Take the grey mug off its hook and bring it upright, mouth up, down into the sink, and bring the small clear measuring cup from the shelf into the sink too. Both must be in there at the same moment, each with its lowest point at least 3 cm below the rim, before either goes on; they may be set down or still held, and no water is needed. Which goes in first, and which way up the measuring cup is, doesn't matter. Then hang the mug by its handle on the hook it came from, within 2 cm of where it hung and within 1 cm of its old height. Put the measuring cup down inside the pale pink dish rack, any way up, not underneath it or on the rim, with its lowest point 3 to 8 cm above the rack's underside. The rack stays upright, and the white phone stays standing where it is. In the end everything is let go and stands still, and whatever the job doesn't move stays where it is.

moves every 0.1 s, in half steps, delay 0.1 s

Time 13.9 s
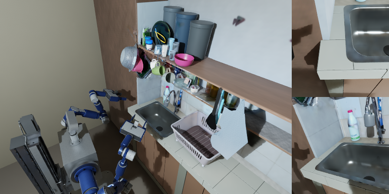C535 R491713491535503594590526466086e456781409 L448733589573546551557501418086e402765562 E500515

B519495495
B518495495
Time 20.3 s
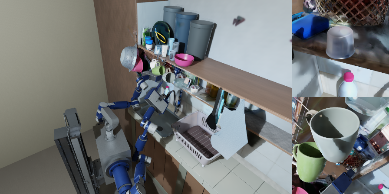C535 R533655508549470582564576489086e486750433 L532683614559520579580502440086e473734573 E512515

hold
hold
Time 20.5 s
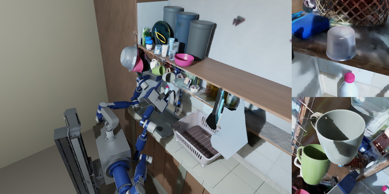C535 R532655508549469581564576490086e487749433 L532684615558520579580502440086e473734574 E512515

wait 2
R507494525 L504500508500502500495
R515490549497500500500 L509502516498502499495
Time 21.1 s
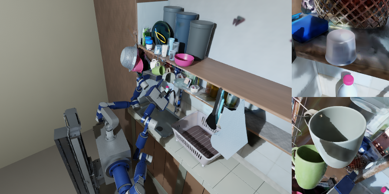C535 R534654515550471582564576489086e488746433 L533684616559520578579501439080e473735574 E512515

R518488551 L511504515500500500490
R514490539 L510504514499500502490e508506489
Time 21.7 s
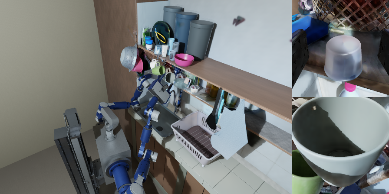C535 R539651529549472582564576488086e496738433 L536685621559520578580501439058e473736573 E512515

R508494520 L506504509
R499496504e511492498
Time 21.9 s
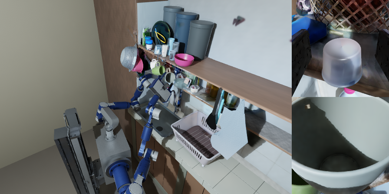C535 R541651532549472583564576488086e497736433 L537685622559520578579501439055e473736573 E512515

R500498500499500502495e511494498 L500498500500500500495
R501498498498502499495 L500500500500500500495
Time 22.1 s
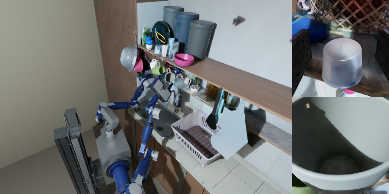C535 R541650532549472582564576488085e497735433 L538685622559520578579501439053e473736573 E512515

R497500500500500500490 L500500500500500500490
R500500500500500500490 L500498500500500500490
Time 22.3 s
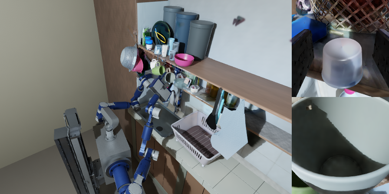C535 R541650532549472582564576488077e498735433 L538685622559520578579501439045e473737573 E512515

R500498500500500500490 L500498500500500500490
R500500500500500500490 L500500500500500500490
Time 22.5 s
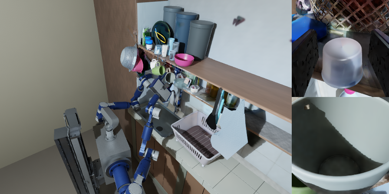C535 R541650532549472582564576488076e498735433 L538685622559520578579501439040e473737573 E512515

R500500500500500500495 L500500500500500500490
R500498500500500500495 L500498500500500500490
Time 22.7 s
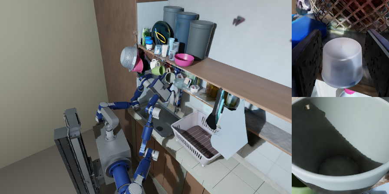C535 R541650532549472582564576488076e498735433 L538685622559520578579501439031e473737573 E512515

R500498500500500500495 L500498500500500500490
R500500500500500500505 L500500500500500500490
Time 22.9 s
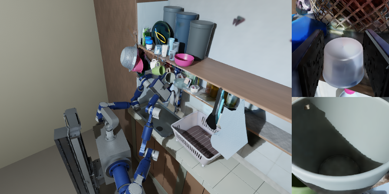C535 R541650532549472582564576488076e498735433 L538686622559520578579501439031e473737573 E513515

L500500500500500500495
L500498500500500500495
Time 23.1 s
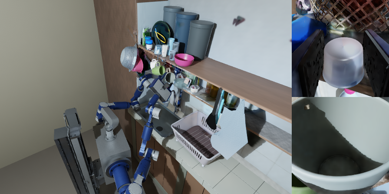C535 R541650532549472582564576488076e498735433 L538686622559520578579501439031e473737573 E513515

L500498500500500500495
L500500500500500500505
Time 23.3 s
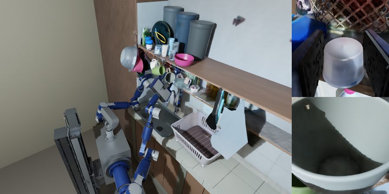C535 R541650532549472582564576488076e498735433 L538686622559520578579501439031e473736573 E513515

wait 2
R495488497 L496490495
R490478493 L494480491
R482478487 L487482481
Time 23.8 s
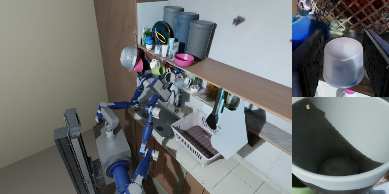C535 R541650532549473582564576487076e498734433 L537684622559520578580501440031e473736573 E513515

R474482484e508490499 L481488475
R463492476e509502497 L473496462
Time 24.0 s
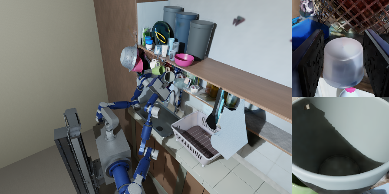C535 R538647530549473583563576488076e498733433 L535683620559521578580501440031e474734573 E513515

R454498468 L467500453e516504477
R461518475495498494500 L468520451496504502500e518510471
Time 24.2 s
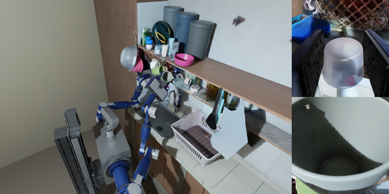C535 R534647528549472582564576487076e498734433 L532683616559520578580501440031e475734571 E513515

R469536485488496486500 L472538449492506504500
R487562501480496479500e551534479 L479558454489508509500
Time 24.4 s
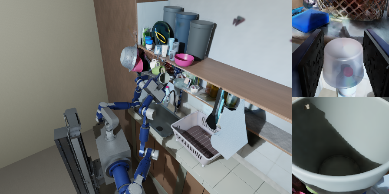C535 R530649525547473584567573486076e499737432 L529685610560523577579501438031e476735569 E513515

R502580514474494475500e565538472 L485574455486510512500
R510590517469494471500 L485582463486512512500
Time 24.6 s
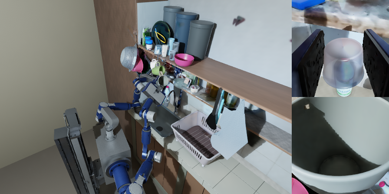C535 R529659527542478588575563480076e506742429 L526694604562530573576501435031e477739567 E513515

R509592518470492469500 L486586468486512512500
R508604523469492471500 L483590479488510514500
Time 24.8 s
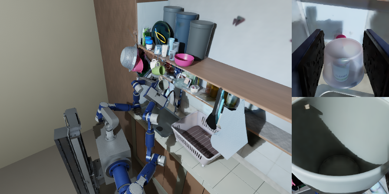C535 R529669529537483591582551476076e512745426 L524703601563536568573501432031e477743565 E513515

R510612524468494473500 L481590485488512514500
R508616527468496476500 L481590489487512515500e494550488
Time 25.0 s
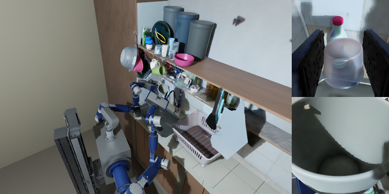C535 R530678531534489593586542473076e517748423 L523710600564541565571501429031e477747565 E513515

R507620532468498480500 L481590492487512515500e492550487
R506622533468498483500e504524488 L481590492488512514500
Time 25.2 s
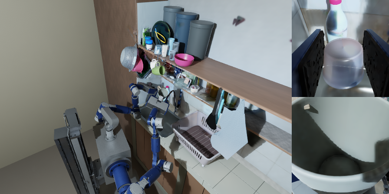C535 R531690534533497594590531470076e520750420 L521720599564547560568502426031e476752564 E513515

R506622533470498484500e497524493 L481590492488512514500
R505620535470500487500 L481592492488510514500
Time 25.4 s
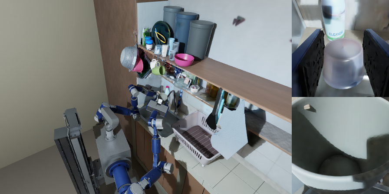C535 R532707538532509594592519467076e521753418 L518732597564554554563502422031e474759563 E513515

R505622535470500487500 L481592492488510514500
R505620531472500488500 L485592494489510512500
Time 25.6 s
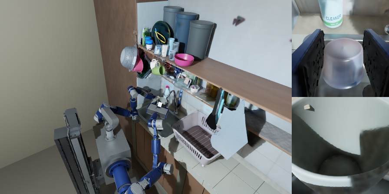C535 R532717541533515593593513465076e521754418 L517739597564558550561502421031e472763562 E513515

R505620528472502491500 L486592495489510512500
R506622523475504497500 L490592498491508513500
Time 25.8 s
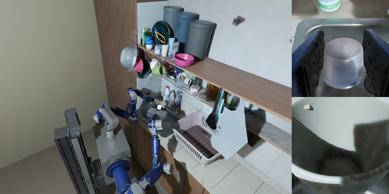C535 R533730544534524591593505464076e520755418 L515749596563563545558501418031e469769561 E513515

R505624518476506503500 L491592499492508511500
R505622513477506506500e468520512 L493592500493506510500
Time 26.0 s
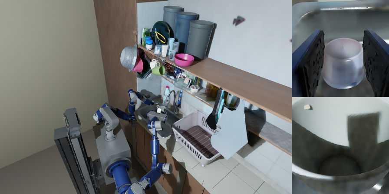C535 R534747547536534587592500461076e518757419 L514761596561568540555501416031e464777559 E513515

R505622511477508508500e464520514 L494592501493504510500
R505604511485508507500 L497594500493506510500
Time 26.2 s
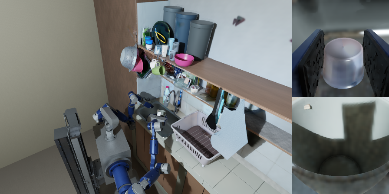C535 R534757548537541584592500460076e515759419 L513768596560570539554501416031e461782557 E513515

R509586511489506505500 L499594502493506510500
R515574510493504503500 L498586503493504510500
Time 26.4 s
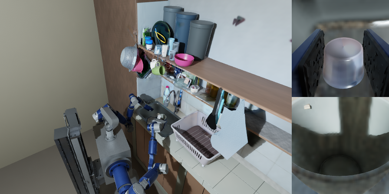C535 R535768549538546580590500457076e513760420 L513777596558573536552500414031e456788555 E513515

R516564511499504502500 L498578503494502508500
R518560513 L499562502497502508500
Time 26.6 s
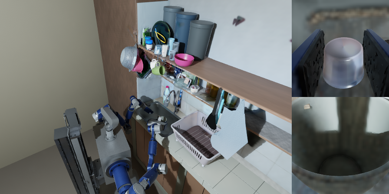C535 R537775550539547579590500456076e511761420 L513786597556576533551500414031e451792553 E513515

R516556511500504500500 L498552499498502506500
R511532505 L500526500
